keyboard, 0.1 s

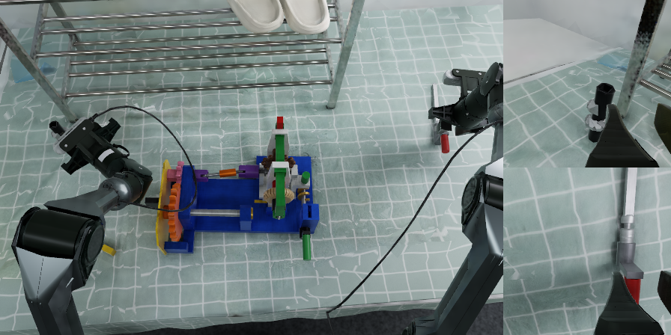R 439 828 486, 1 99 14, 99 1 -12, 35. L -389 791 462, -72 24 65, 65 -8 75, 36. Camera 899, -1 90 43, 100 1 0

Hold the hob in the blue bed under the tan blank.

L> f1 s1
